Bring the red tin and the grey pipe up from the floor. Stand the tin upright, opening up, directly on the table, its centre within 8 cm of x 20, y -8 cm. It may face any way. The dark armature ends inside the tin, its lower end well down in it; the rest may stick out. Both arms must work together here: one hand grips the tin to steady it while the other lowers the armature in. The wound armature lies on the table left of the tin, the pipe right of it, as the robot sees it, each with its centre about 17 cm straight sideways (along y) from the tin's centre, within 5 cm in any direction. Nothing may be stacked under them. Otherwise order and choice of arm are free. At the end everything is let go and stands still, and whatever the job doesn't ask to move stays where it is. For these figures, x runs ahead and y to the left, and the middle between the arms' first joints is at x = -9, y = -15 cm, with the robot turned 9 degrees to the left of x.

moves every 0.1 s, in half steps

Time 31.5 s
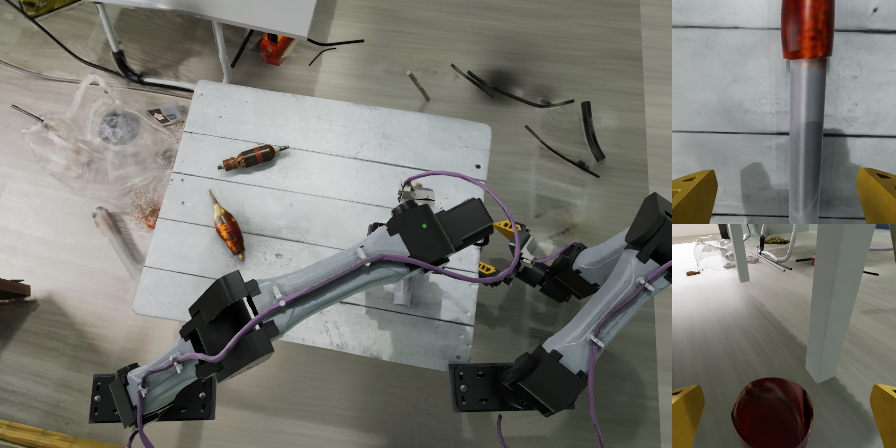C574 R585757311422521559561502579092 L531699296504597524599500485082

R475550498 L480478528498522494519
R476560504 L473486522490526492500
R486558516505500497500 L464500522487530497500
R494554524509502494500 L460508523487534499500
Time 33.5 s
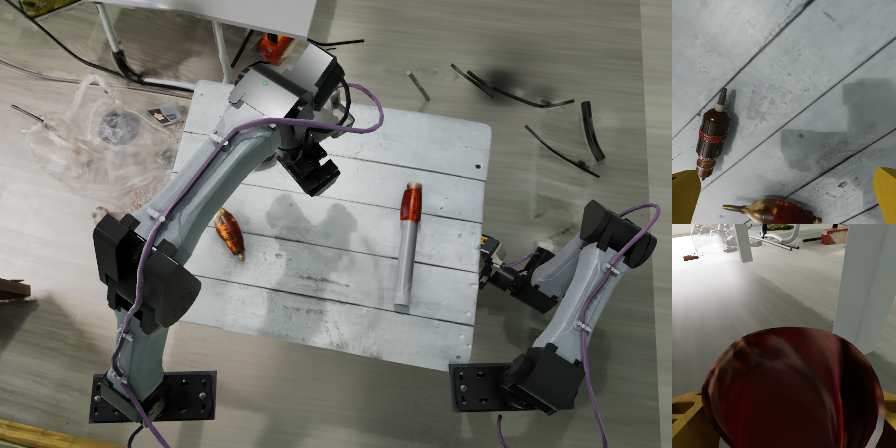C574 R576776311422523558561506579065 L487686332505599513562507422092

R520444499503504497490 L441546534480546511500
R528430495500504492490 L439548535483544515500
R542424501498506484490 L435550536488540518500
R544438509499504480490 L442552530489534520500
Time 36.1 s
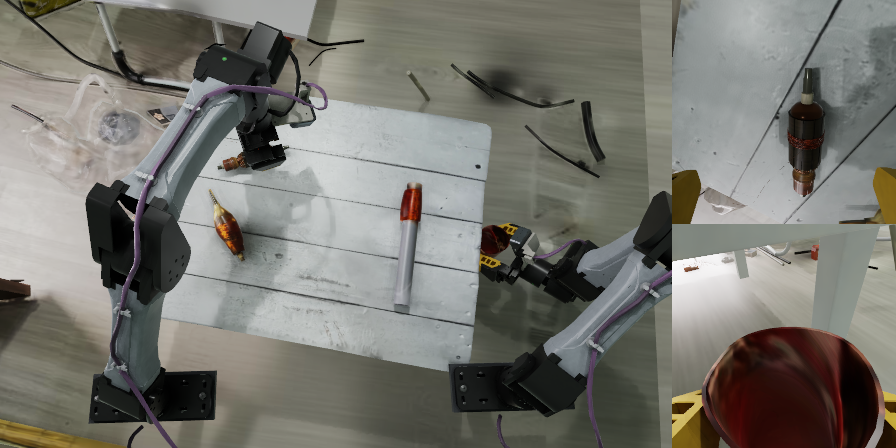C574 R584750310425528560563502578065 L469698348497599517531517406092

R509494512505500497490 L504544493489500499500
R509494512505500497490 L502538493489500499500
R509494512505500497490 L502532493491500498500
R509494512505500497490 L502528493491500498500
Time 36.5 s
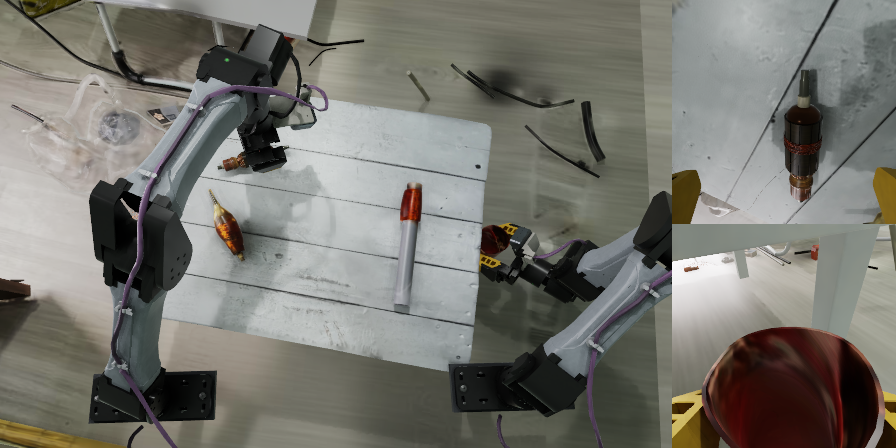C574 R584750311425528560563502578065 L469699348497599515531515406092

R509494512505500497490 L502528493492500500500
R509494512506500498490 L500528494492500500500
R506494509 L501528496494500500500
R503494505 L501526496494500500500
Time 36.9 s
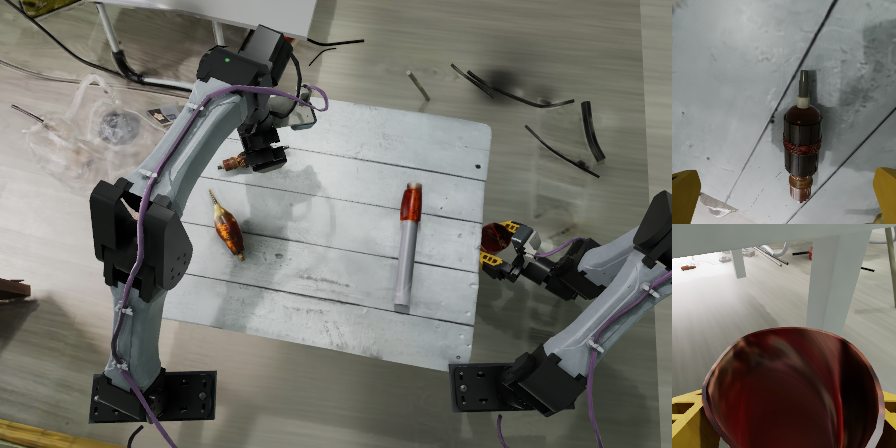C574 R585750312425528560563500578065 L469699348497599515531515406092

R501496502 L501526496494500500500
R501496502 L501526496494500500500
R501496502 L500526494494500500500
R501496502 L500526494494500500500
R501496502 L500526494494500500500
R500496500 L500526494494500500500
R501496502 L500524494494500500500
L500524494492500500500
L500524494492500500500
L500524494494500500500
L503524495493500498500
L503524495494500500500
L501522496494500500500
L501522496494500500500
L501522496494500500500
L501522496494500500500
L503522495494500500500
L503522495494500500500
L501522496494500500500
R505490486495500495490 L494540485479498499500
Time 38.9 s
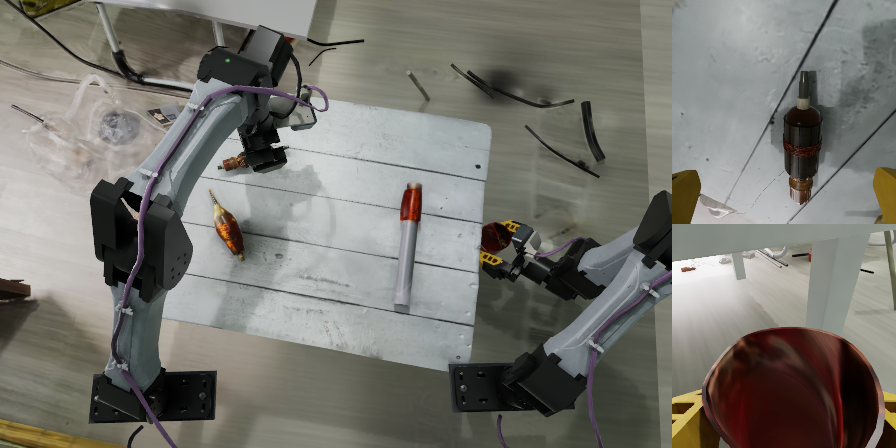C574 R585750312425527560563500578065 L469700348497599515531515406092

R509482471489502490490 L487558473467496500500
R515466469487502491490 L484574469460496504500
R516462467486504493490 L481578468460496506500
R515458469484502496490 L488568470467496507500
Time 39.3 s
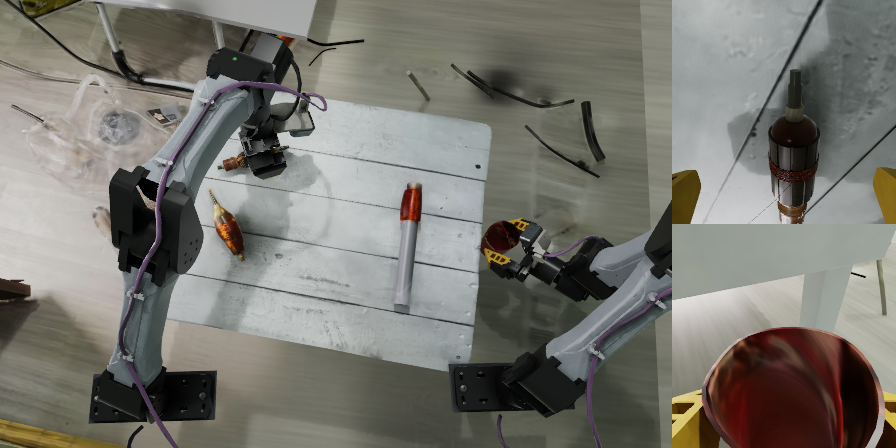C574 R588742311427529562564496577065 L468710347495600502533503406092

R512452468484502496490 L490558471470498506500
R510440466484500496490 L493546475476498504500
R509430464484500496490 L494542479480498503500
R505426464483500498490 L496546486487498499500
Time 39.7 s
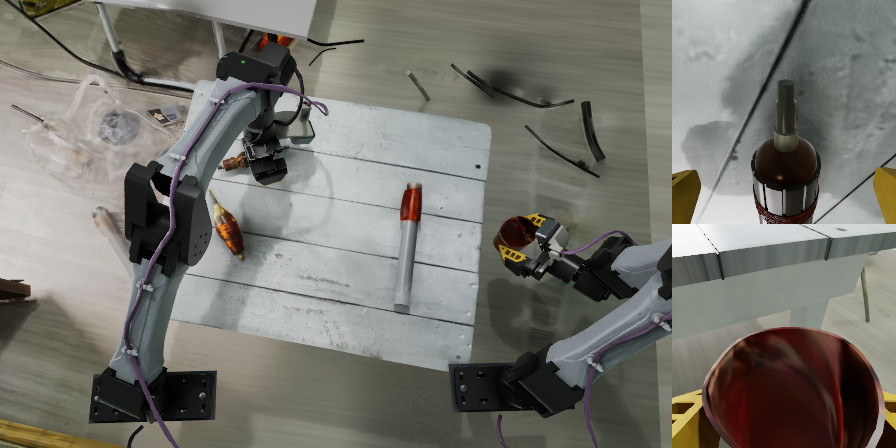C574 R592730311429532563564492576065 L467716346492600495533498405092

R500424461482500501490 L501550498493498498500
R492454463480498503490 L502544499495498497500
R486454462480498503490 L502550499495498497483
R482448461480496503490 L501556496495498497483
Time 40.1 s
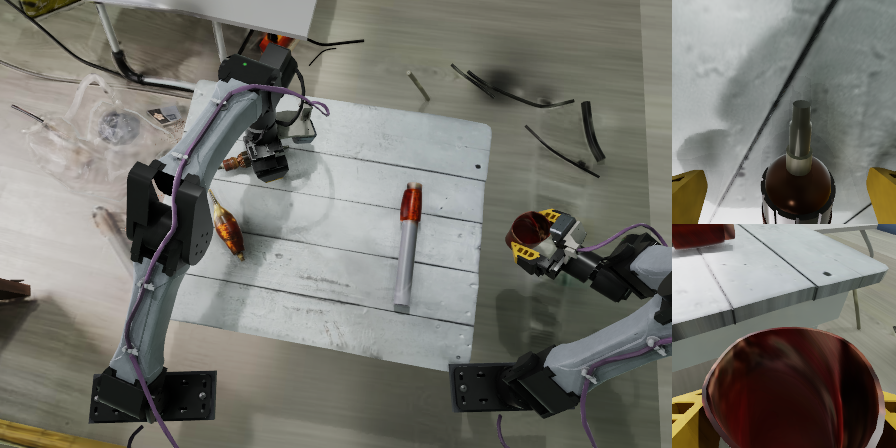C574 R593719309430534563564491576065 L468718347494600498533500405080

R485458467482498503490 L500552492493498498490
R483444475485494498490 L499522488494500502472
R478440481485490498490 L498502484495502505472
R464430481482488501490 L498502484496502507460
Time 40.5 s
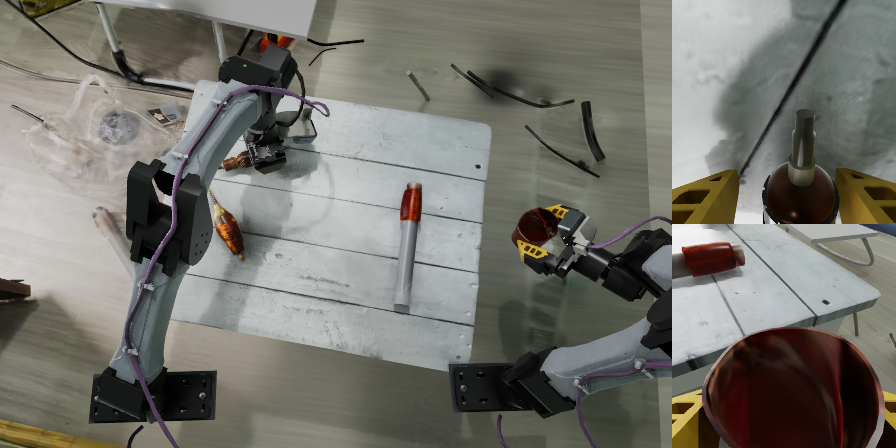C574 R592708308430536562563490577065 L469719348495600498533500405042

R454424483483488505490 L496504485495502505460
R458446480479492508490 L495504487495500505464
R450454476477494516490 L495504487495500505468
R443456473477496523490 L495504487495500505468
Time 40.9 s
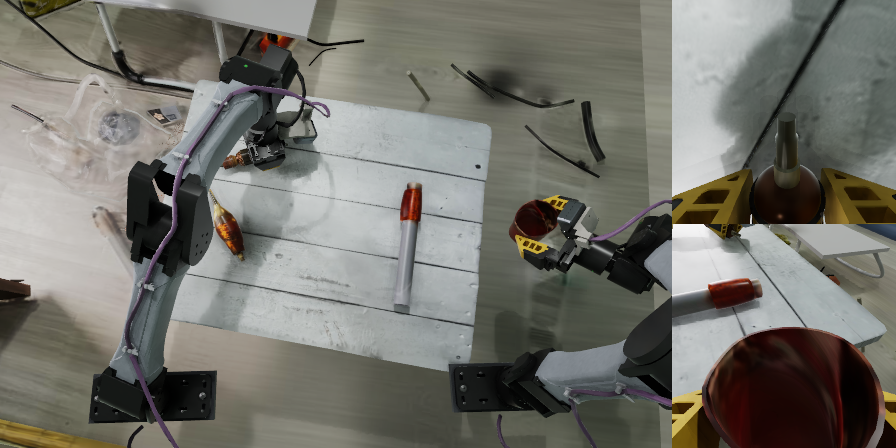C574 R586698308426536557558490581065 L469719348494600498533500405033

R440456474479496524490 L495504487495500505468
R431450483491494521490 L501488504504500501490
R430448492500490516490 L509474520512500499490
R450462497501492512490 L509474520512500497490
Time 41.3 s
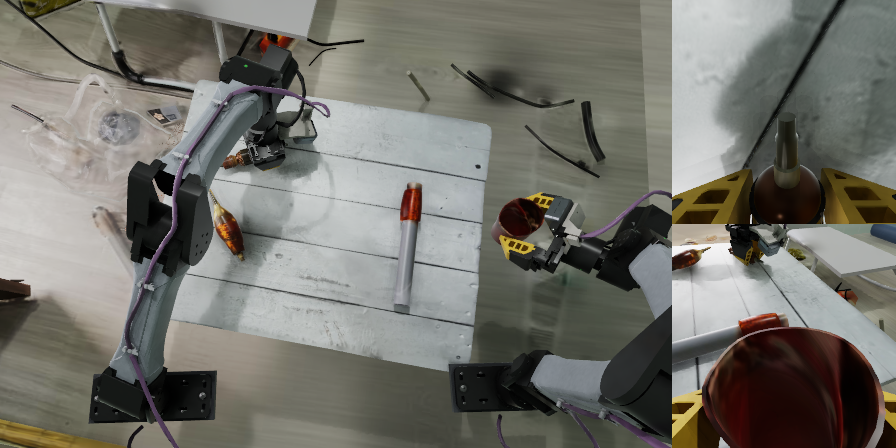C574 R575690306421532552553494584065 L469719348494600498533500405033

R452468504504492507490 L509474520512500497490
R443474505505490503490 L509474520512500497490
R426486503501488498490 L509476520512500497490
R425494507498490492490 L509474520512500497490
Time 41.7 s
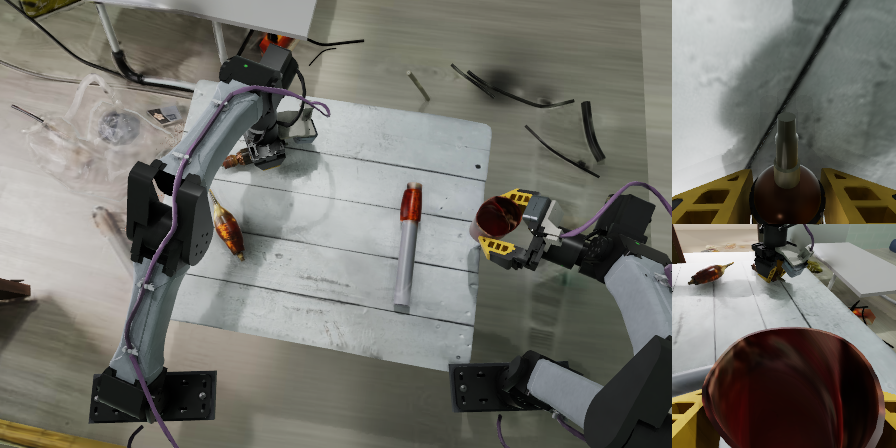C574 R563685304416529545545493589065 L469719348494600499533501405033

R432502516494496491490 L506462500509500496490
R436508525493502489490 L504448482504502493490
R435506527496502493490 L506426474509506487490
R435502529501502496490 L509404471514510482490
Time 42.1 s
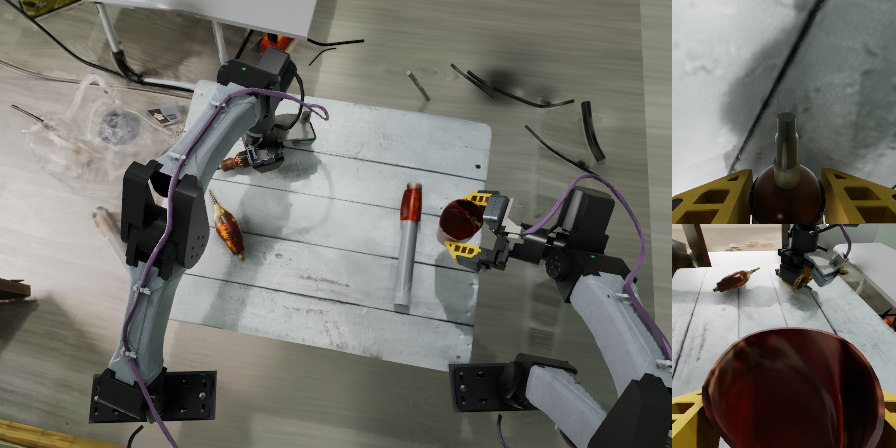C574 R548685303412531535536496593065 L468718345495600498532500405033

R461498533503508497490 L512404482516510483490
R464502536503508497490 L517386495524510473490
R458506536501508498490 L518382499528510466490
R457510532501506498490 L517394494524510465490
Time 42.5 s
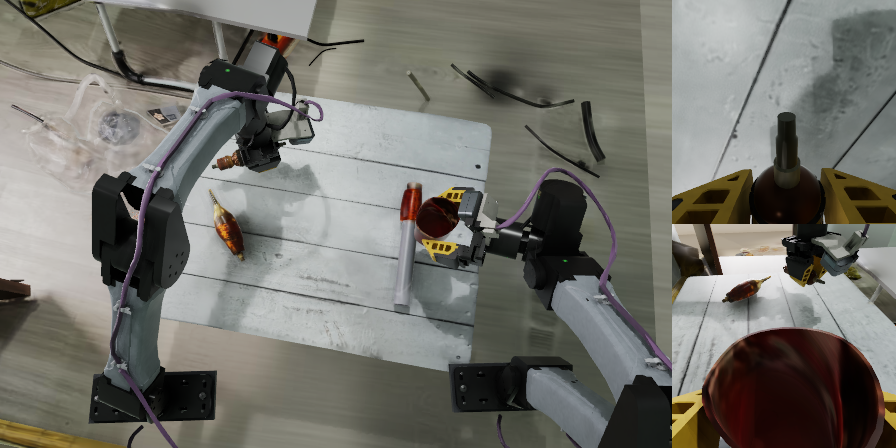C574 R539685303409530530531499595065 L469706342504600506530504405033

R446518531499504498490 L527386491524514458490
R443520534501504498490 L531382492527516454490
R453516533503506497490 L529402492522514459490
R450504540510506499490 L536400486521516455490
